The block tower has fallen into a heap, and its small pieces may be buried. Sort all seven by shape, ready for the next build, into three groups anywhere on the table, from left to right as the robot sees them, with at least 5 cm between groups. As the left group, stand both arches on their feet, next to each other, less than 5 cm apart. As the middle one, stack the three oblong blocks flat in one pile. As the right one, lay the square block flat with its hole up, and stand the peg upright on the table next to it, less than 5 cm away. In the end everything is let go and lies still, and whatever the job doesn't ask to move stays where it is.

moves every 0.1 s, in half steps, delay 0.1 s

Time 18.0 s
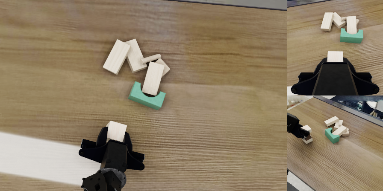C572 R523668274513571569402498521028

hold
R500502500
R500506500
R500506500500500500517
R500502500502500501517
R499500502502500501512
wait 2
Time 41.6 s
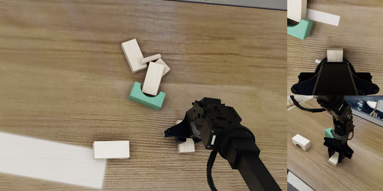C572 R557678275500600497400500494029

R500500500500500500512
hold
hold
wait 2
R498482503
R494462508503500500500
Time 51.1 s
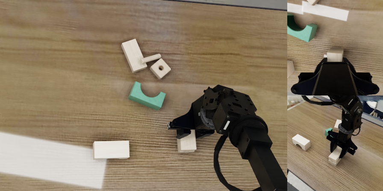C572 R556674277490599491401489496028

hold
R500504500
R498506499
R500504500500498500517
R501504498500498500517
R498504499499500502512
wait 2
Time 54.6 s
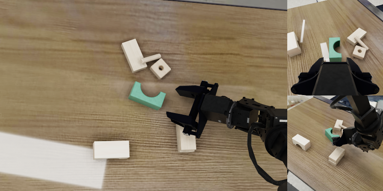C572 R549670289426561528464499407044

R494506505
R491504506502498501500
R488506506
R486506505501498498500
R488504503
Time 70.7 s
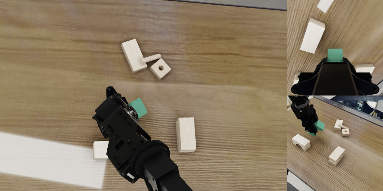C572 R528667283514596523547514413028

R493502502489514532490
R494508501488516531490
R496512502486518529490
R499516494484516528490
R500516490483516527490
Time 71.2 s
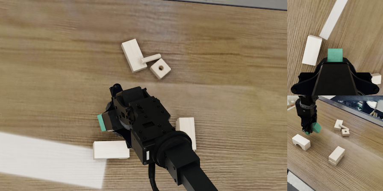C572 R524667281487599511532515406028

R503520490482516529490
R502520494482516529490
R505520494480518527490
R505520494482518529490
R505520496482518529490
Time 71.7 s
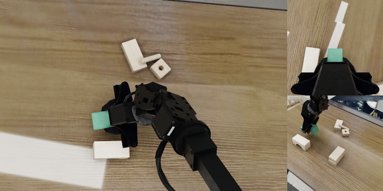C572 R522669281460592502517510402028

R506522495482516529490
R506524495486512519490
R509526494490510510490
R505524494491506509490
R503522492491504506490
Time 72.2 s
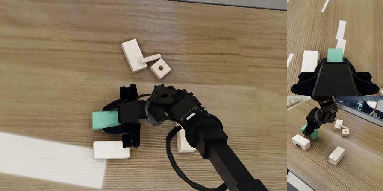C572 R522673281443582499507504400028

R503516492493504502490
R504508495
R504508495
R504508495
R504506495
R502506497
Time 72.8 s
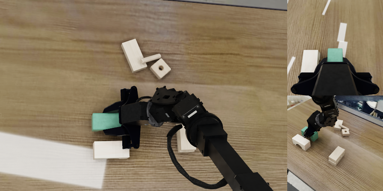C572 R522674281441581498505501400028

R501504498
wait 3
R502502501
R502504504501500498490
R502504501501500498514
R502502501501500498508
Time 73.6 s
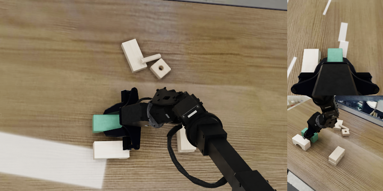C572 R522675280441581497505500400030

hold
hold
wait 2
R505478504
R511458508503500500500
R521456515500512493500
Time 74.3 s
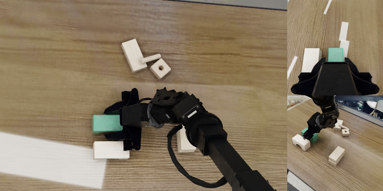C572 R523675280442581496505499400036

R527460524499522487500
R528476536497526483508
R532490541495530479508
R529496541495530479505
R529496541495530479500
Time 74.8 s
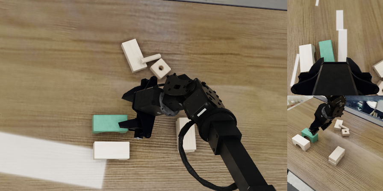C572 R529669285454589502484494401043

R524498538494528481500
R520502534491526481500
R520502537493526480500
R520502537493528480500
R522504538493528480500
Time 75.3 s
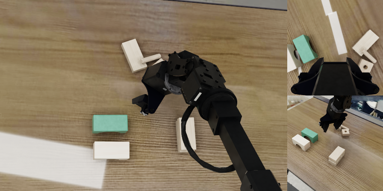C572 R537669294473596506457493410044

R523504537491528481500
R521506535491528481500
R521508533491526481500
R512506521495514486500
R507506518495512489500
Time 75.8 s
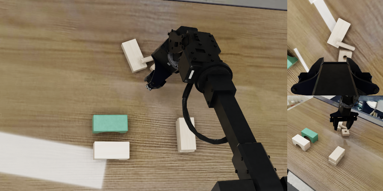C572 R544670303491599504435497424044

R507508518495516489500
R505508516495514489500
R503506512494510491500
R499504509498504496500
R496506505
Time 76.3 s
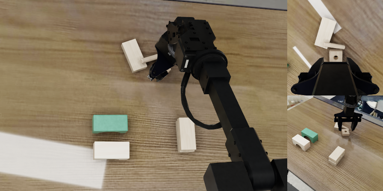C572 R547672306499600500427499432044

R494510501
R496514499
R496512499
R494508501
R494504501
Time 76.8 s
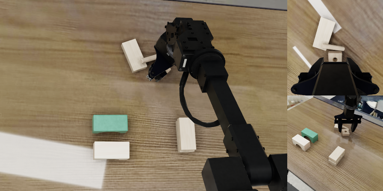C572 R547674306499600500427499432044

R496502499
R494500498
R496500499
R494500501
R496500499
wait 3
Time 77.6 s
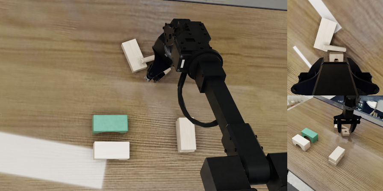C572 R546675306499600500427499432044

hold
R506508502
R512520504
R509522501
R508520499
R506512499
R504506498
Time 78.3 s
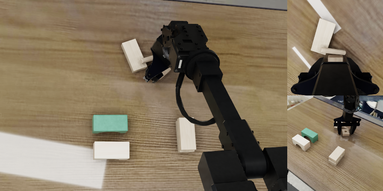C572 R546678306499600500427500432044

R504504498498500499472
R504502501501500498472
R503502500500500500484
R504502498500500500489
R503502500500500500489
